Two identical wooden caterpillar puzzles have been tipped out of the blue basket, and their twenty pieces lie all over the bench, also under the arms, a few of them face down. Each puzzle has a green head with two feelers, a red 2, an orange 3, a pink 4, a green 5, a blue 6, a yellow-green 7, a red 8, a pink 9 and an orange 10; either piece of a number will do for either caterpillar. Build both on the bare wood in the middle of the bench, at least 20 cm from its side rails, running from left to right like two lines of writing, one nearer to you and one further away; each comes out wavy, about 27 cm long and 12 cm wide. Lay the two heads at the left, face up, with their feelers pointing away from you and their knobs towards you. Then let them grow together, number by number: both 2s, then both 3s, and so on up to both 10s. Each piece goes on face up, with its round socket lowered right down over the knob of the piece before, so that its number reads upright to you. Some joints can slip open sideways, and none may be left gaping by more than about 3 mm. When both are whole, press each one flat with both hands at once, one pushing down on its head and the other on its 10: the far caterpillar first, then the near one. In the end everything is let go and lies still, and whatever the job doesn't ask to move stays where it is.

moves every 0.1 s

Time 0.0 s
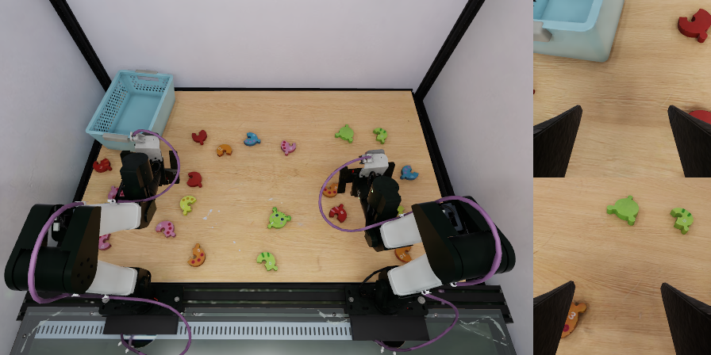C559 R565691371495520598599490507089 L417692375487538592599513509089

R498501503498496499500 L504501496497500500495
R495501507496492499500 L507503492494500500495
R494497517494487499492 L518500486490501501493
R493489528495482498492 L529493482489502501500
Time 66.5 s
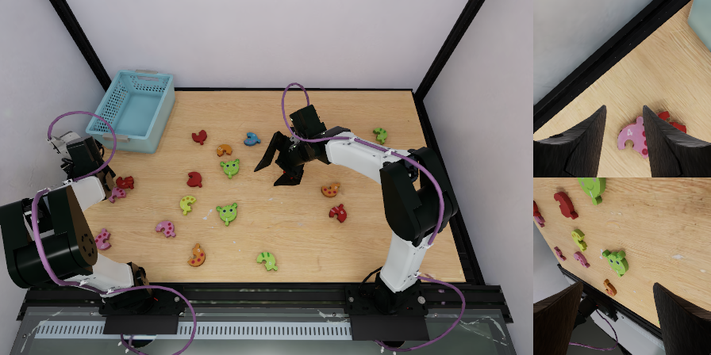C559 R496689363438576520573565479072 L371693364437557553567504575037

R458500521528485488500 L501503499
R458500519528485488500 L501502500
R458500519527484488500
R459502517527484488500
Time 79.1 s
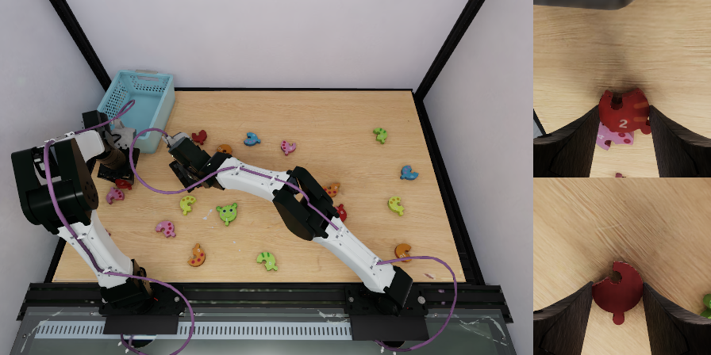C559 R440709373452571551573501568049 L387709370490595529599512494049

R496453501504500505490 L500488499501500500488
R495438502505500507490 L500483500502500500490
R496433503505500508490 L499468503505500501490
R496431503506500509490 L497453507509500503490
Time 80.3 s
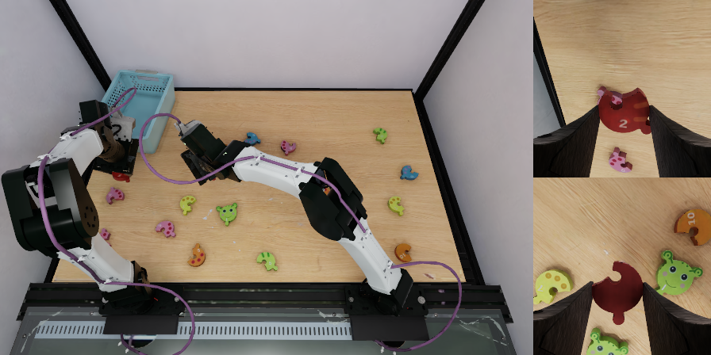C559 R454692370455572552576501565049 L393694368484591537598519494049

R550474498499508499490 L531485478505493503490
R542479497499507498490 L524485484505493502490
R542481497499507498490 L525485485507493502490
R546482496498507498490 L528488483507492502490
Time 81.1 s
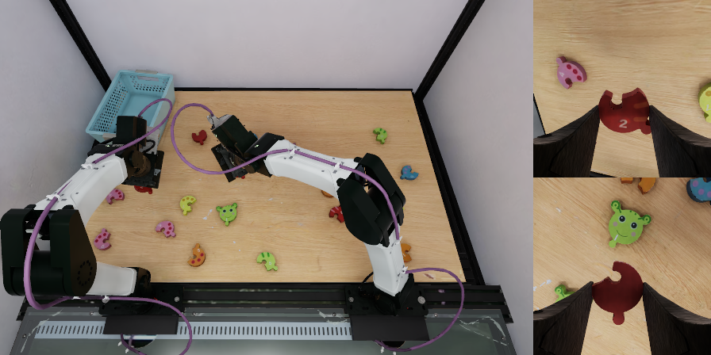C559 R477687368464577552582499557049 L412690357479588544597524498049

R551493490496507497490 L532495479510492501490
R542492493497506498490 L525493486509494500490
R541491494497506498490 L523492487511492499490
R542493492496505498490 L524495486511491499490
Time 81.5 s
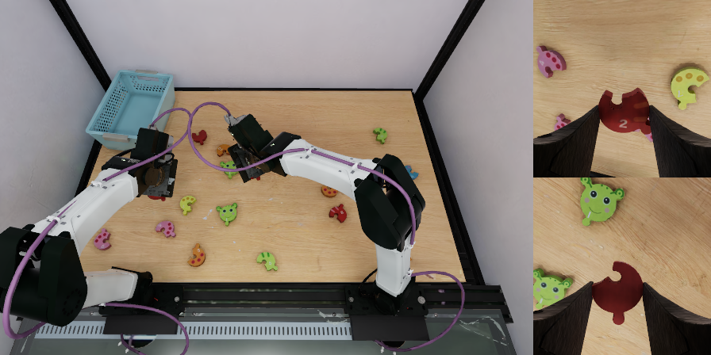C559 R488687367469580552585498553049 L423690351479584549597525499049

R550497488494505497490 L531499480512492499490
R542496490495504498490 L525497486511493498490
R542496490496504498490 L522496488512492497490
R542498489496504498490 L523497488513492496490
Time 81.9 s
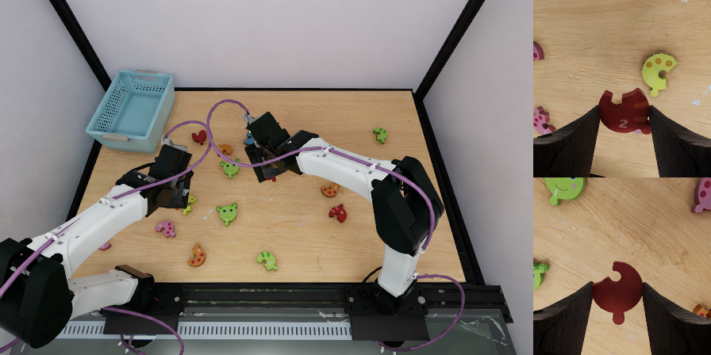C559 R500687366474583550588499548049 L433690345480581555597524500049

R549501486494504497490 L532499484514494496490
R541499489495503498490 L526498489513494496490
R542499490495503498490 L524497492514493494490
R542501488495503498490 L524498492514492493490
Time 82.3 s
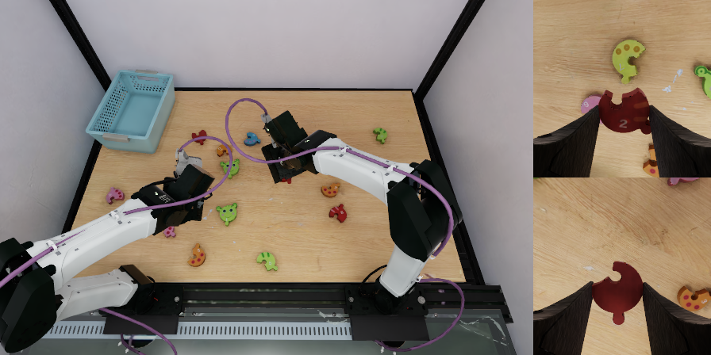C559 R511688365478585547590499543049 L443692339483577561597523499049

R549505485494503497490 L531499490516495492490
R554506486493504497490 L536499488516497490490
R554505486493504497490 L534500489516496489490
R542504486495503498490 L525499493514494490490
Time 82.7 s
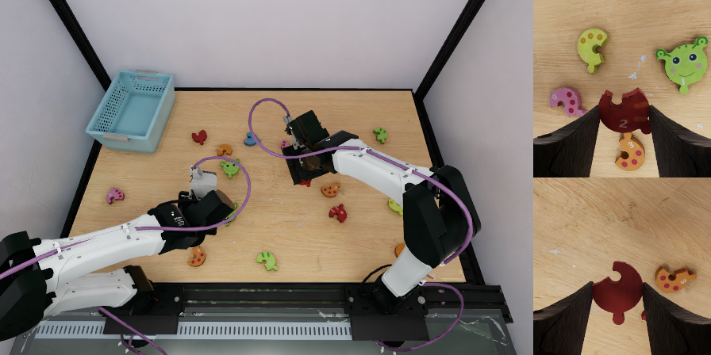C559 R526690364483588544593499537049 L454694333491572569598517495049

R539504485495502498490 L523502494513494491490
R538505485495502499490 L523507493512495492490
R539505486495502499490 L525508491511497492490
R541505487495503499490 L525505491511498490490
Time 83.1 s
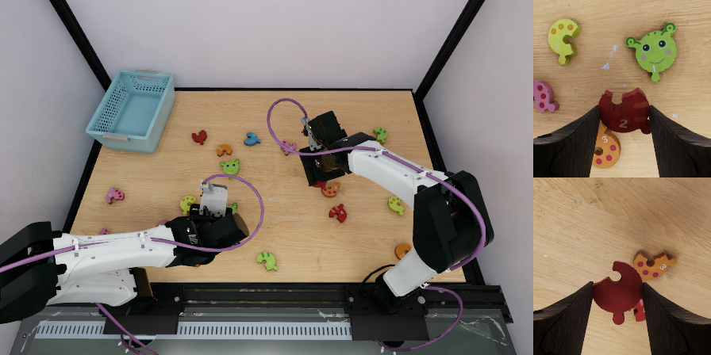C559 R536692363486590542594499533049 L462697328496568574599513493049

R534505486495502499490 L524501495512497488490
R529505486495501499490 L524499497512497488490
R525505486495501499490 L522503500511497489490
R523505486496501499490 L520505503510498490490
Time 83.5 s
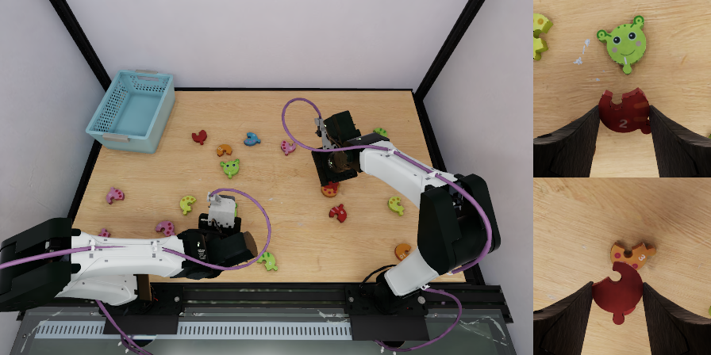C559 R544693362489591540596499529049 L469700324503563578599507491049

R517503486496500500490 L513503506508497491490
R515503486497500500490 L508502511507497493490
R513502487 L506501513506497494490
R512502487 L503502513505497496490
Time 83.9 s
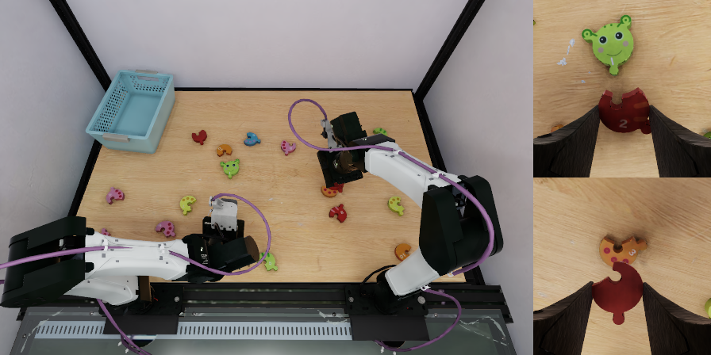C559 R548694362490592538596499528049 L472702325507561579599502490049

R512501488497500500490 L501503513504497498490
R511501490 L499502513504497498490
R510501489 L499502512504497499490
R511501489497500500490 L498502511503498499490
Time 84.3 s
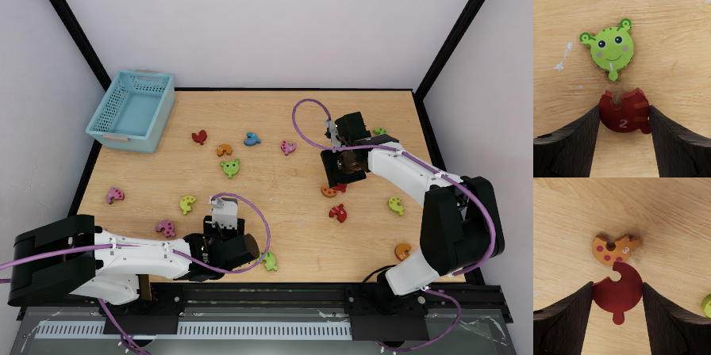C559 R550694362490592538596499527049 L472704327507560580600501491049

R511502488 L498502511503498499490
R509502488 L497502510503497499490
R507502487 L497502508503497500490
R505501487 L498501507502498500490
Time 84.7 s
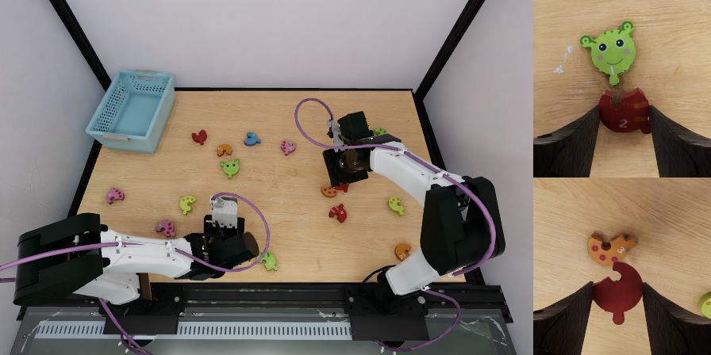C559 R551695362490592538596499527049 L472705328506559580600502491049

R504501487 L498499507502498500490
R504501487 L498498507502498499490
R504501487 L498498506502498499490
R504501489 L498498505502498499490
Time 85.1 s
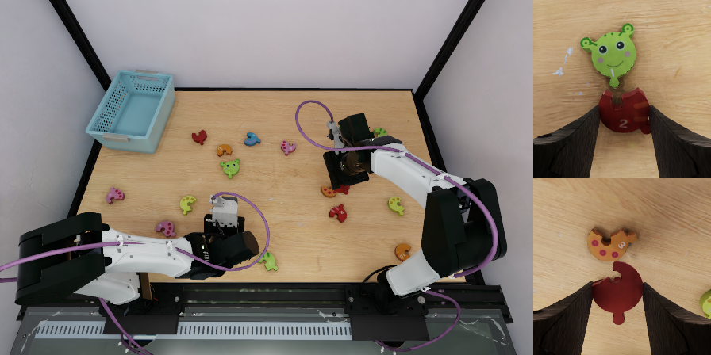C559 R552695360490593537596499527049 L472705329506559580600501492049

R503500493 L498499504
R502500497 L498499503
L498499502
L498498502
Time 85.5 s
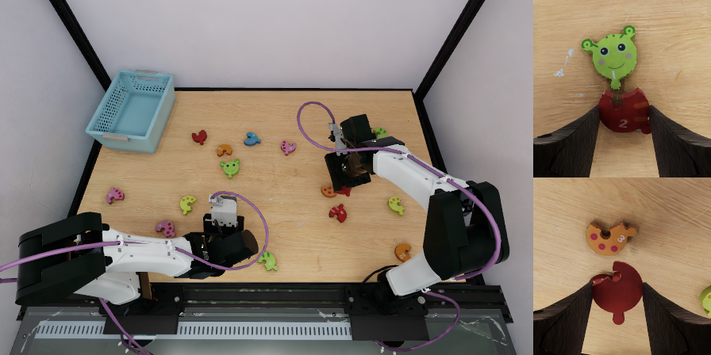C559 R553695358490593536596500528049 L472705329506559581600501492049

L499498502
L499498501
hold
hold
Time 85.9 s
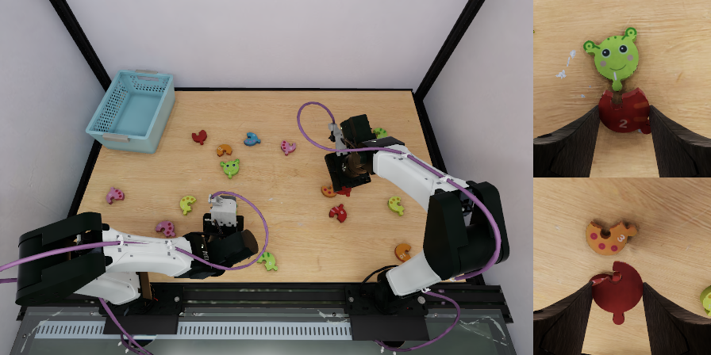C559 R553695358490593535596500528049 L471705330505558581600501493049

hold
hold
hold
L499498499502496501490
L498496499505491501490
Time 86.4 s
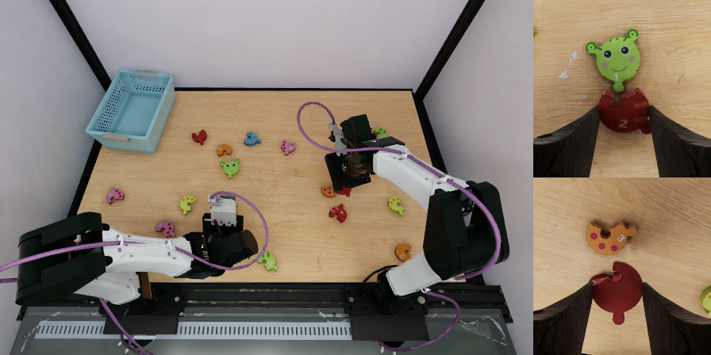C559 R553695358490593535596500528049 L471705330503557582600502495049

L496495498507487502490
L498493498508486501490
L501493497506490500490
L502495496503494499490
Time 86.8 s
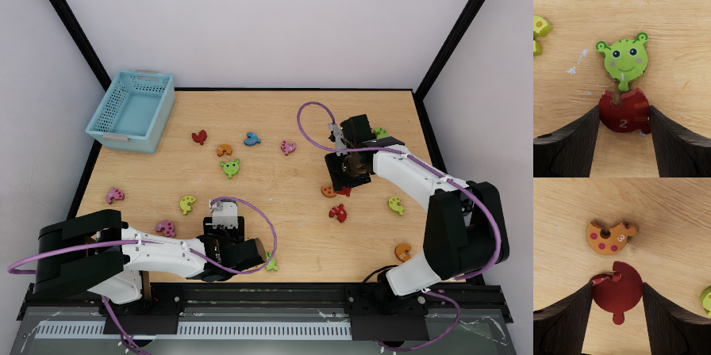C559 R553695358490593535596500528049 L470704329494553585600504504049

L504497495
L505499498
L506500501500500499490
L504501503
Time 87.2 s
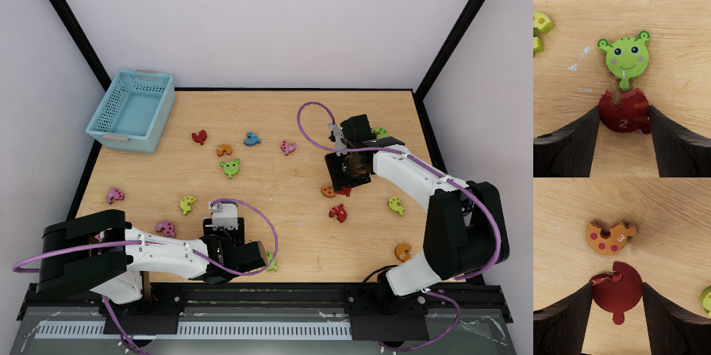C559 R553695358490593535596500528049 L470704329493552585600504506049

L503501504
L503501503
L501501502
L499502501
